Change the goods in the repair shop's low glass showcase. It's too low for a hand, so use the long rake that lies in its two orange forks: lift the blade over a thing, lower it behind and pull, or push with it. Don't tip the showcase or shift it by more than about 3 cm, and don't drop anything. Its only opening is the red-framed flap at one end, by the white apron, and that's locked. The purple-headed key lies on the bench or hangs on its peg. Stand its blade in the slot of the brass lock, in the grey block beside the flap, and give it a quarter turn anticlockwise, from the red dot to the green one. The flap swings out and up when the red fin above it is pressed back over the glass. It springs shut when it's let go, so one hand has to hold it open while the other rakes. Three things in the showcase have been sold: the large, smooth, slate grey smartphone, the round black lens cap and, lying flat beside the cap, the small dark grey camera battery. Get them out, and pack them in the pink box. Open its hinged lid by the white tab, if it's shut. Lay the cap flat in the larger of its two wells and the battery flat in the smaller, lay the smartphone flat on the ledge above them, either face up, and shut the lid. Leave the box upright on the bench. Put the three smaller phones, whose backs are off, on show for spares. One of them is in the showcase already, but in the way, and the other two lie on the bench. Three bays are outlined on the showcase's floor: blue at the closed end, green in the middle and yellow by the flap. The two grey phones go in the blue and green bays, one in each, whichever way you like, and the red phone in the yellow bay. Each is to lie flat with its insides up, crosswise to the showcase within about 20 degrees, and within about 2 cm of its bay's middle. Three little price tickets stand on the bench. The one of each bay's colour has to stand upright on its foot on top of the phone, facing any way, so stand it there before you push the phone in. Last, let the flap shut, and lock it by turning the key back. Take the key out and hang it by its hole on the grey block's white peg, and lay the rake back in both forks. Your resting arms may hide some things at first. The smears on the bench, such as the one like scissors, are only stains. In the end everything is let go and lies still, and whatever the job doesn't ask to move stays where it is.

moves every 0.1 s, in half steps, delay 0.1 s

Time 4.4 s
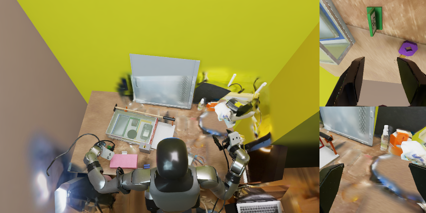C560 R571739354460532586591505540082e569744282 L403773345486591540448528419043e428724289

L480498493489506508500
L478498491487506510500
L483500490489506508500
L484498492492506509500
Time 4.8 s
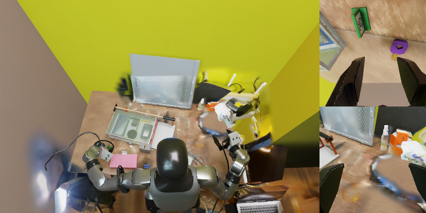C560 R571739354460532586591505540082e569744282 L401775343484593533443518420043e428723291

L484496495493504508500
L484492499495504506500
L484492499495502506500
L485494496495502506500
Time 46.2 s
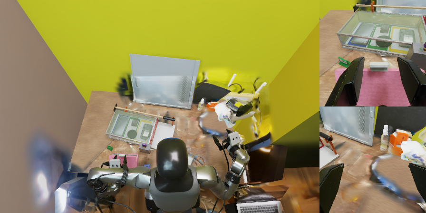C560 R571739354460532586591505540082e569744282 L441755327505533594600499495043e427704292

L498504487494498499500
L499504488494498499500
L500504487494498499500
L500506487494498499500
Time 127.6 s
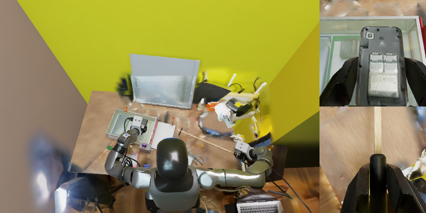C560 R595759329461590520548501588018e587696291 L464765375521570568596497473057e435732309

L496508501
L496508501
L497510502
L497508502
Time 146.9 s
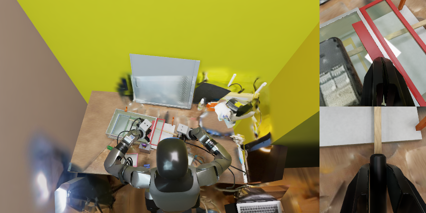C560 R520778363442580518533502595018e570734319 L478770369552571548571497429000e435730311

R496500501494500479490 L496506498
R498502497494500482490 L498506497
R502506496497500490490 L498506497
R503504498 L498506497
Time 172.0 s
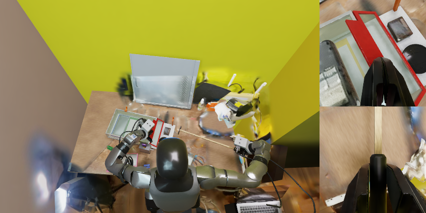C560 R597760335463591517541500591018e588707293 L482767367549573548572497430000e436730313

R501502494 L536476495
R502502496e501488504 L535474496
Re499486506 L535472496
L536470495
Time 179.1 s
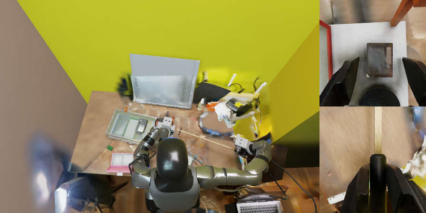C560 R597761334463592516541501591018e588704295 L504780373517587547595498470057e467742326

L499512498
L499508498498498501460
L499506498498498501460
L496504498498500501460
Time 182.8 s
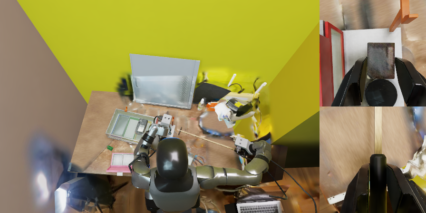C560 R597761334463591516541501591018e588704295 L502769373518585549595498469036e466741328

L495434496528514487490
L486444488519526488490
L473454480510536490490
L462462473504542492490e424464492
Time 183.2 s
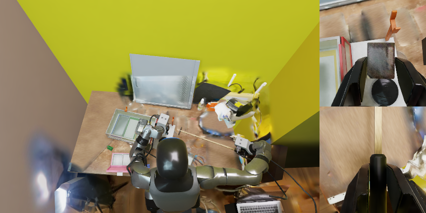C560 R597761334463591516541501591018e588704295 L499759372530576558591497458036e460740326

L467462470503544490490e429462489
L472474473498534497490
L482486476493522500490
L473496480489512506490
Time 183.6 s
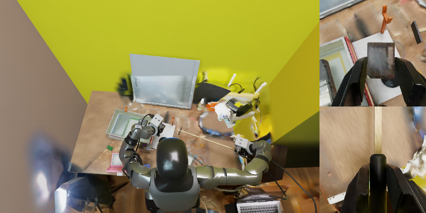C560 R597761334463591516541501591018e588704295 L493753367544575550578495438036e449734324

L478500484488508504490e469468496
L478500484488508504490e470466493
L475500486489508506490
L474500482488510504490
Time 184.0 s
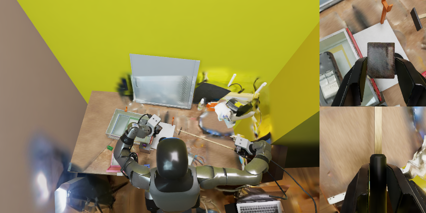C560 R597761334463591516541501591018e588704295 L489753364544579542574494433036e444729324

L476500488491506504490
L473498490494500505490e475472486
L470496487496498505490e468466481
L465498486499498508490
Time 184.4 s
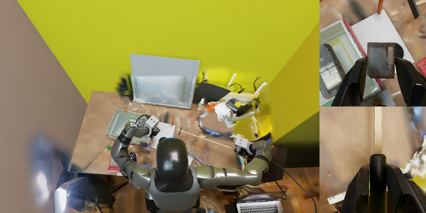C560 R597761334463591516541501591018e588704295 L484753361543583536571493430036e441726323

L477500482496500505490
L472500483496500505490
L470500480495500506490e475472476
L475498486e476470478
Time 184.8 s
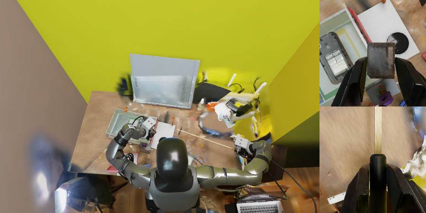C560 R597761334463591516541501591018e588704295 L480753357539585534571496430036e437722320

L473498490501500504490
L479500488500506500490
L467498490503508500490
L464494492504508502490e477474462
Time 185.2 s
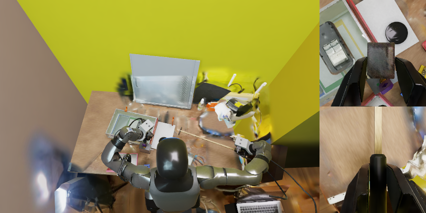C560 R597761334463591516541501591018e588704295 L476753354539587530568495427036e434718316

L459492496505506504490e475458456
L467492492504508502490
L480498493502508499490
L475498494502508499490
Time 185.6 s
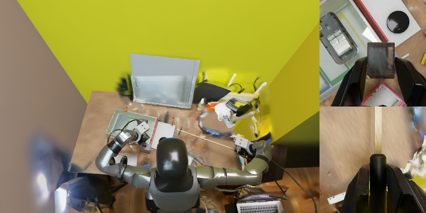C560 R597761334463591516541501591018e588704295 L470753351539587528564497423036e430713309

L472496493503510498490
L465496494504510499490
L470494493504512499490
L469490496507512500490
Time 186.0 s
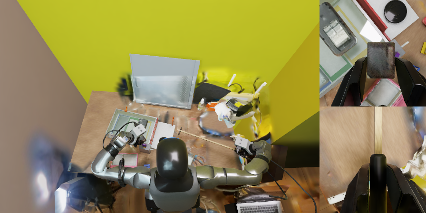C560 R597761334463591516541501591018e588704295 L466753347542588524558495419036e428708302

L469490496507514500490
L474490502507510500490
L475490504509510498490
L469496498504510499490
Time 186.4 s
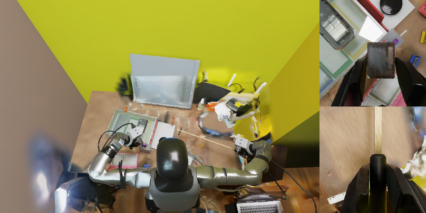C560 R597761334463591516541501591018e588704295 L461753345544587522551495414036e428701297

L462500493503510500490
L465500494504512499490
L463502490504512502490
L463504490504512502490
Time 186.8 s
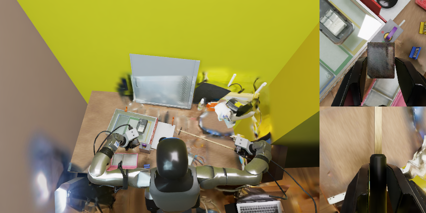C560 R597761334463591516541501591018e588704295 L457753342547586519544496410036e430694294

L466504491502510503490
L463508490502508503490
L463512490502508503490
L459514489501508504490
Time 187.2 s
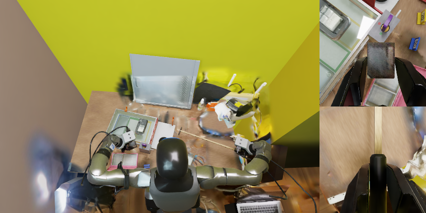C560 R597761334463591516541501591018e588704295 L453754340549586516536497407036e431692293

L459514489501510504490
L459514489501510504490
L459516489501510504490
L459516486501510504490
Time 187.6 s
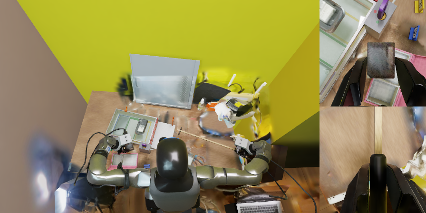C560 R597761334463591516541501591018e588704295 L448757338550586512529497404036e431693294

L466512491501506504490
L467512490501506504490
L466516491501506504490
L462520489501508504490
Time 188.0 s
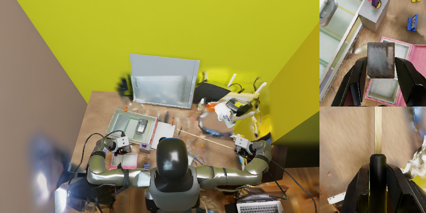C560 R597761334463591516541501591018e588704295 L445759336551586510524497403036e430695294

L460520487501508504490
L459520486499508506490
L459520486499508506490
L459520486499508506490
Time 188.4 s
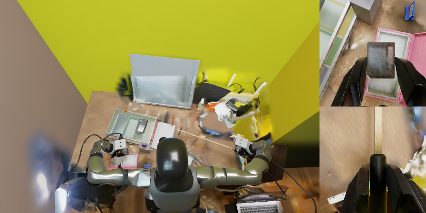C560 R597761334463591516541501591018e588704295 L441763333552585506516497401036e429698295

L463516488500506507490
L464514489500504507490
L466514488499504506490
L466514488501504504490
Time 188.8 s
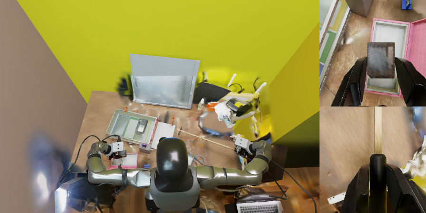C560 R597761334463591516541501591018e588704295 L437766331552585503510498401036e428702295

L469512488501504504490
L470510490499504506490
L473510490499502506490
L471508492500500507490
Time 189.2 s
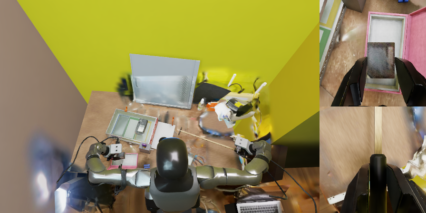C560 R597761334463591516541501591018e588704295 L435768330552585501506498400036e427705296

L472506493500500507490
L474506492
L476506491498500504490
L477506492
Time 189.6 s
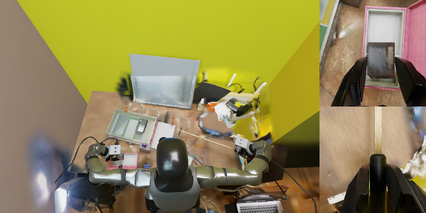C560 R597761334463591516541501591018e588704295 L433770329552585500503498400036e427707296

L477506492499500506490
L475504494499500506490
L477506492499500506490
L475506494
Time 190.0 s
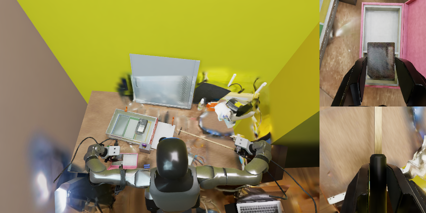C560 R597761334463591516541501591018e588704295 L432771328552585499501498400036e427709296

L475504494500500507490
L477504492
L477504492499500506490
L477504492
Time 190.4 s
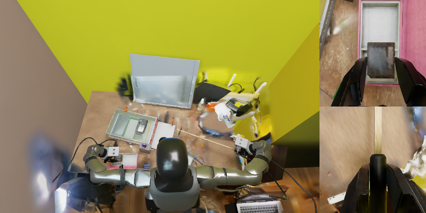C560 R597761334463591516541501591018e588704295 L431772327552585498499498400036e427710297

L478502494
L480498497499498506490
L483498498
L484498499499496506490
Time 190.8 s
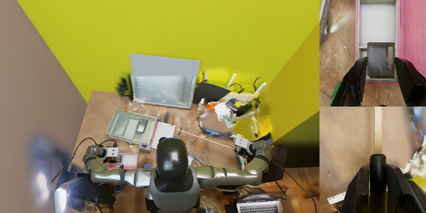C560 R597761334463591516541501591018e588704295 L430773327552585497498498400036e427711297

L483498498499496506490
L484498499501496504490
L484498499501496504490
L484498499501496504490
L484498499499494506490
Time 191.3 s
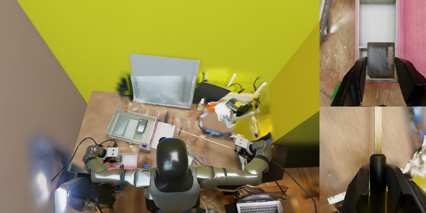C560 R597761334463591516541501591018e588704295 L430773327552585497497498400036e427712297

L484498499499494506490
L484498499499494506490
L483498498499496506490
L483496498501496504490
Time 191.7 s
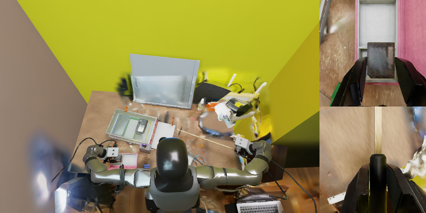C560 R597761334463591516541501591018e588704295 L430773327552585496497497400036e427712297

L483496498501496504490
L484498499501496504490
L484498499499494506490
L484498499499494506490
L484496499499494506490
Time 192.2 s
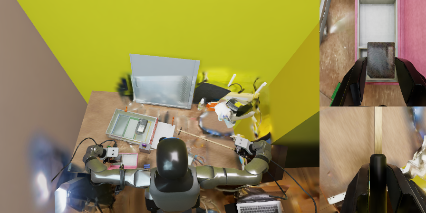C560 R597761334463591516541501591018e588704295 L430773327552585497497498400036e427712297

L484496499501494504490
L484496499501496504490
L484498499501496504490
L484496499499494506490
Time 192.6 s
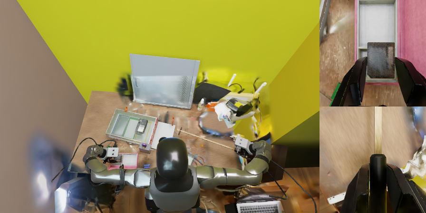C560 R597761334463591516541501591018e588704295 L430773326552585496497498400036e427712297

L484498499501494504490
L484496499499494506490
L484498499501494504490
L484498499501496504490
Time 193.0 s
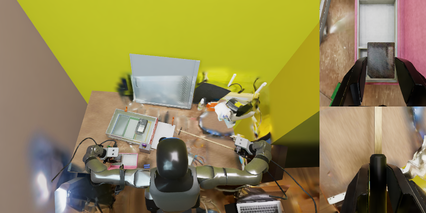C560 R597761334463591516541501591018e588704295 L430773326552585496497498400036e427712297

L482500499499496506490
L480504500500494507490
L478504501500494507490
L477506502500494507490
L476506501500494507490
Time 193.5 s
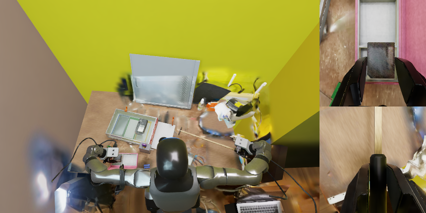C560 R597761334463591516541501591018e588704295 L429774327552586497498498400036e427713297

L476506501500496507490
L477504500500496507490
L478506501500496507490
L477504500500496507490
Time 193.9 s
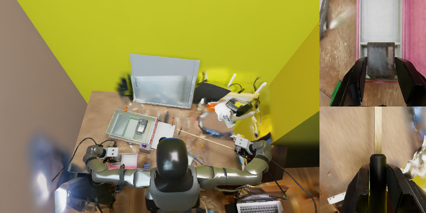C560 R597761334463591516541501591018e588704295 L428775328551586497498498400036e427715298

L480502500499496506490
L480498497499494506490
L483496498499494506490
L485496496499494506490
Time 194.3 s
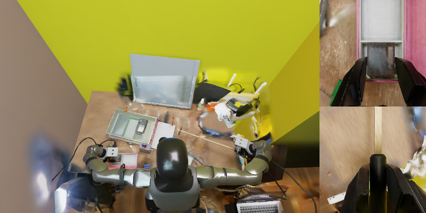C560 R597761334463591516541501591018e588704295 L428776328550586497497498400036e427716298

L485498496499494506490
L482498496499494506490
L482498496499496506490
L482498496499496506490
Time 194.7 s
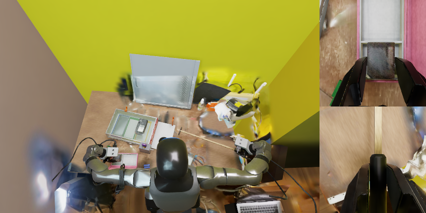C560 R597761334463591516541501591018e588704295 L428776328550586498498498400036e427715298

L484498495499496506490
L485498496499494506490
L485498496498494504490
L482498496498494504490
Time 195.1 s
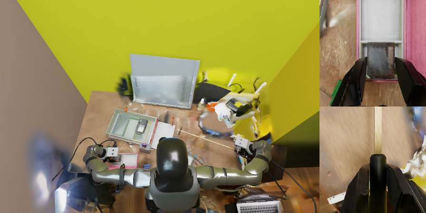C560 R597761334463591516541501591018e588704295 L428776328550586497497498400036e427715298

L482498496499494506490
L484496499501494504490
L486496498501496504490
L483498498501496504490
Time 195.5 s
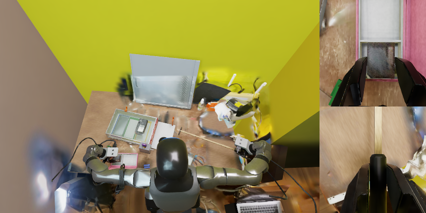C560 R597761334463591516541501591018e588704295 L428776328550587497498498400036e427715298

L484498499501496504490
L483498498501494504490
L486496498501494504490
L485496496499494506490
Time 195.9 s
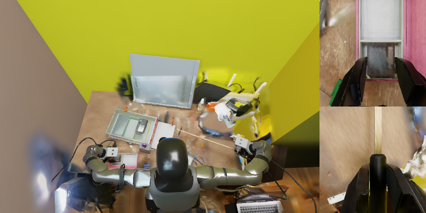C560 R597761334463591516541501591018e588704295 L428776328550587497497498400036e427716298

L484496499499494506490
L483498498498494504490
L483498498498496504490
L483498498501494504490
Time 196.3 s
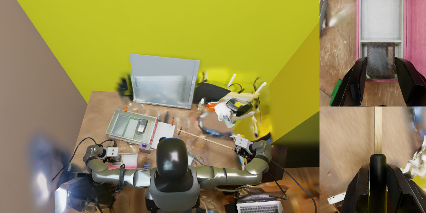C560 R597761334463591516541501591018e588704295 L428776328550586497498498400036e427715298

L484496499501494504490
L486496498501494504490
L486500498501496504490
L486504498501494504490
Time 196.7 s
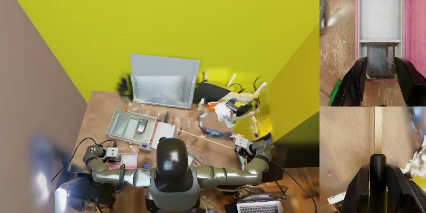C560 R597761334463591516541501591018e588704295 L428776328550586497497498400036e427716298

L483506498499494506490
L484508495499494506490
L484506495499496506490
L484506495499494506490
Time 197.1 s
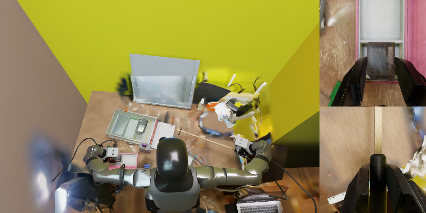C560 R597761334463591516541501591018e588704295 L428777328550586497498498400036e427716299

L484508495499496506490
L484510495499494506490
L482510493499494506490
L482506493499494506490
